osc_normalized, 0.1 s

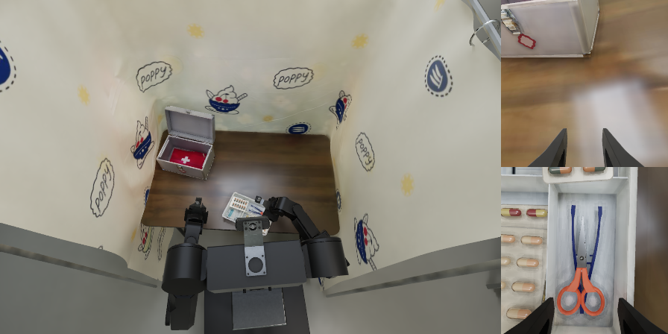R 307 -87 47, 17 35 -92, 89 -46 0, 51. L 351 241 93, 84 -1 -54, -15 -97 -21, 29. Camera -112 20 1296, 48 -3 -88, -7 -100 0

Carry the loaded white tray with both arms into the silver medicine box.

[0.035, 0.020, 0.036, -0.001, 0.002, -0.080, 0.08, -0.027, -0.081, -0.005, 0.055, 0.042, -0.036, 0.41]
